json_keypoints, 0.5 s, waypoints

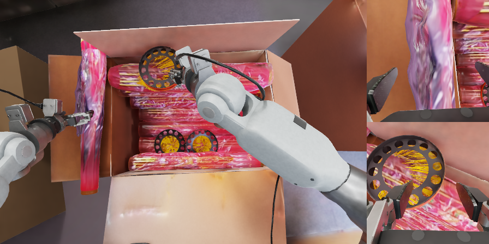R 716 44 927, 58 28 -77, 43 -90 -1, 63. L 576 421 868, 46 2 -89, 3 -100 0, 100. Camera 444 8 1506, 14 5 -99, 0 -100 -5
{"right": {"points": [647.1, 10.2, 1019.2, 698.4, 81.5, 927.7, 734.1, 7.1, 927.0]}, "left": {"points": [520.1, 419.0, 974.8, 577.6, 361.2, 868.2, 573.4, 481.5, 868.7]}}

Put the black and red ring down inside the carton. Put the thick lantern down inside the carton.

{"right": {"points": [695.0, 26.6, 959.4, 747.4, 97.0, 867.8, 782.4, 22.6, 867.5]}, "left": {"points": [565.3, 420.9, 891.7, 622.8, 363.1, 785.0, 618.7, 483.4, 785.5]}}
